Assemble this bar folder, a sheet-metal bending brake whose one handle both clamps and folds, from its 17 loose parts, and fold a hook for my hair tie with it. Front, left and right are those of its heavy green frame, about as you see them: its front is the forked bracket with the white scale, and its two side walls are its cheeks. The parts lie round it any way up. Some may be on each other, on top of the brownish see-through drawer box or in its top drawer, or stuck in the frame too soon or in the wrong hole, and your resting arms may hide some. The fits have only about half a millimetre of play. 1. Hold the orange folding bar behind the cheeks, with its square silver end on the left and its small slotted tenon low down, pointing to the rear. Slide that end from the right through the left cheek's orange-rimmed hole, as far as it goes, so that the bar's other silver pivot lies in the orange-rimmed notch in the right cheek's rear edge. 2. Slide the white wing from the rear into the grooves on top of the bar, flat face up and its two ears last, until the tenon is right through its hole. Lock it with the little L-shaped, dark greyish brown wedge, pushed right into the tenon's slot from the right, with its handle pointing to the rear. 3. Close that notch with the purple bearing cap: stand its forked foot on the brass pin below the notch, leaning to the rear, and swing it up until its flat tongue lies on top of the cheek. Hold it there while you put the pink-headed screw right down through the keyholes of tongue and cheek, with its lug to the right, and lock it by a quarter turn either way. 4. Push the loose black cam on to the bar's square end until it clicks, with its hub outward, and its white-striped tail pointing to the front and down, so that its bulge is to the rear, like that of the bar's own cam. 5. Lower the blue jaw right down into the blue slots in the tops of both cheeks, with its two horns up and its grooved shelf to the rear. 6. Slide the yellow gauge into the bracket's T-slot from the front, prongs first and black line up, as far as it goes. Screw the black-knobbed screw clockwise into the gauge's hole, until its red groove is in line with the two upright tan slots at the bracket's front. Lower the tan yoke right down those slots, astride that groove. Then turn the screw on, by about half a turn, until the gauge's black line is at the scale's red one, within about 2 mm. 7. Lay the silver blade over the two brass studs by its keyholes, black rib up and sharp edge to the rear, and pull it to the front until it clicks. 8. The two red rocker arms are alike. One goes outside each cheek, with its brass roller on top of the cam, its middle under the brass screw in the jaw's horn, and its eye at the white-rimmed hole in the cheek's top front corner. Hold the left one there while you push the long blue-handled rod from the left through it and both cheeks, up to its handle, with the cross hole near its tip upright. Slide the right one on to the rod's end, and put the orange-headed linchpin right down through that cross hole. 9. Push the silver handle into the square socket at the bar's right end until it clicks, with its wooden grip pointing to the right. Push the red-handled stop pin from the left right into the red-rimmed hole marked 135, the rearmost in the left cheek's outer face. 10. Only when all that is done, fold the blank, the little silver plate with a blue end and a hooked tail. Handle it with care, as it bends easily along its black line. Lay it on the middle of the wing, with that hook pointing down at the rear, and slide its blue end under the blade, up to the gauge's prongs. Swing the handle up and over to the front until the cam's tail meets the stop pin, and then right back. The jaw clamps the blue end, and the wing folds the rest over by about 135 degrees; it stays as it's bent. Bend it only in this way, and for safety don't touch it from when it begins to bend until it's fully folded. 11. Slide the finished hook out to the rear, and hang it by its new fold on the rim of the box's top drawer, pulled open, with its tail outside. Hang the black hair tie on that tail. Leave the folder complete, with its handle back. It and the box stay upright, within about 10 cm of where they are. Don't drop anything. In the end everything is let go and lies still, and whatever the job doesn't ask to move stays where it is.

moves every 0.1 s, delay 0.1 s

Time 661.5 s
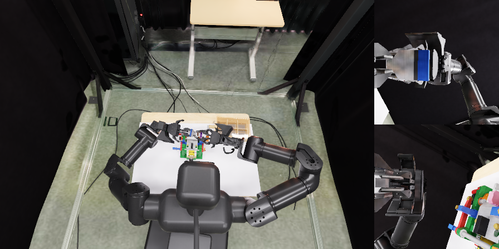C563 R515762369408525531480538410022e633717305 L514764370596489474479538410012e414773315

R521494496
R520493495
R512496497
R514485497
